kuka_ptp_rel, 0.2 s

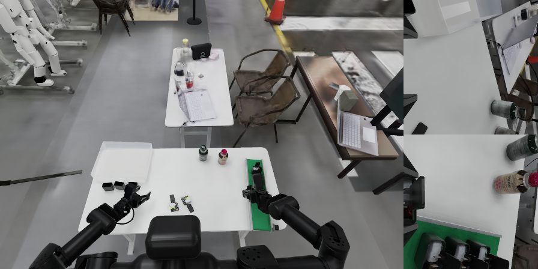R joints -49 -85 78 -112 -90 23 -17, 444 -380 133, 61 13 -78, 20 -98 0, 56. L joints -6 58 -38 -104 51 13 4, 479 230 92, 75 -42 -51, -50 -87 0, 70. Camera -62 -56 1307, 62 -4 -78, -3 -100 3

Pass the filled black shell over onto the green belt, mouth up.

R: PTP_REL {A1 0.48, A2 0.03, A3 0.06, A4 2.30, A5 -3.76, A6 -2.25, A7 -3.33}
R: GRIP(14.7)
L: PTP_REL {A1 2.49, A2 -1.13, A3 3.00, A4 0.66, A5 1.75, A6 -0.32, A7 5.43}
L: GRIP(70.5)
